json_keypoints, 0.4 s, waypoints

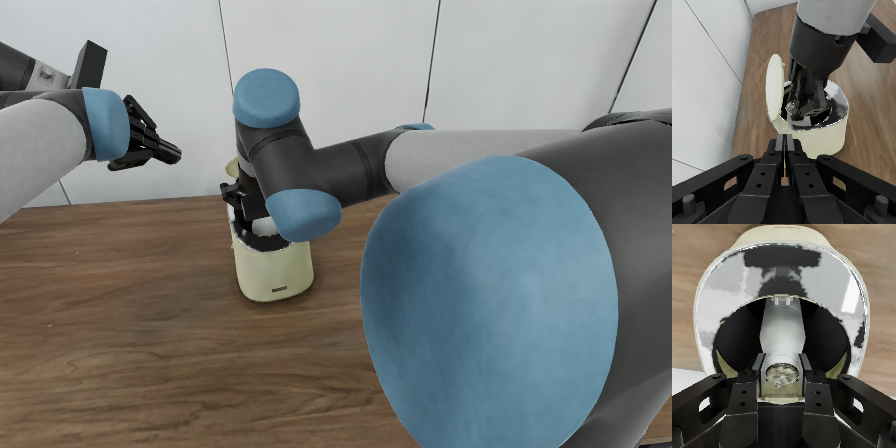R 531 51 146, 40 8 -91, -20 98 0, 28. L 526 181 265, 15 -73 -67, -97 1 -23, 1. Camera -116 11 707, 72 -9 -69, -12 -99 1
{"right": {"points": [482.2, 40.6, 255.3, 535.3, 27.3, 145.9, 525.9, 73.9, 146.0]}, "left": {"points": [507.9, 268.5, 344.9, 515.8, 181.5, 262.1, 536.5, 181.2, 267.0]}}

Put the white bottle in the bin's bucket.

{"right": {"points": [482.2, 39.8, 253.3, 532.8, 37.9, 143.8, 527.9, 61.8, 143.8]}, "left": {"points": [507.8, 269.3, 344.9, 516.6, 182.1, 262.2, 536.2, 181.9, 267.0]}}
